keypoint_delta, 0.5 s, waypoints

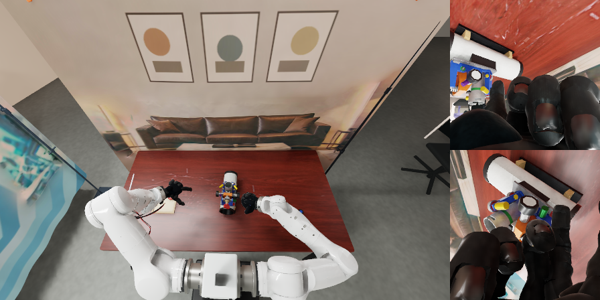R 142 1060 448, 30 93 19, 80 -14 -59, 27, tips -54 -136 167, -26 -168 161, -30 -151 102, -14 -149 95, -2 -130 70. L -267 1036 492, 39 91 -16, 37 0 93, 73, tips -57 112 204, -35 196 198, -1 133 118, 2 131 100, 14 126 83. Camera 1282, -1 77 63, 100 2 0

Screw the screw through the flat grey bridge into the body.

R412545443551451564549430593l500500500 L500500500502500504498501496t501500500i500500500r500500500l500500500
